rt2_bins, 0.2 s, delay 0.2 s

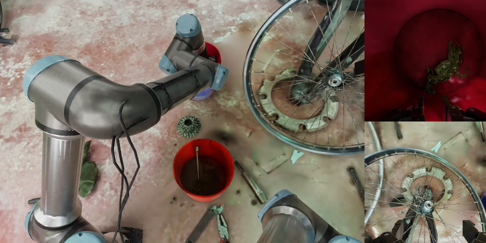R 373 -377 432, 48 -2 -88, 3 100 -1, 88. L 732 6 83, 30 -15 -94, 33 94 -4, 29. Camera 5 15 882, 49 8 -87, 2 -100 -8

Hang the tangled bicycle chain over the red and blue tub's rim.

0 128 128 128 128 128 128 0 128 128 126 128 128 128 169
